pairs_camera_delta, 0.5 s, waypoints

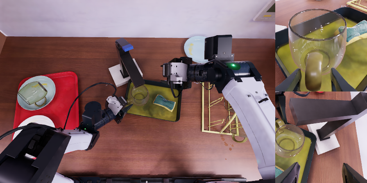R 97 -66 532, -74 -7 66, -1 -99 -12, 47. L -44 52 668, 73 -42 54, 63 73 -28, 36. Camera 707, 0 -36 -93

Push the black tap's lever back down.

R: position x=-57 y=-83 z=-62 rotation rx=+25.8 ry=-24.1 rz=-17.2 grip=-1 | L: position x=+0 y=+0 z=+0 rotation rx=-0.1 ry=+0.0 rz=+0.0 grip=+1
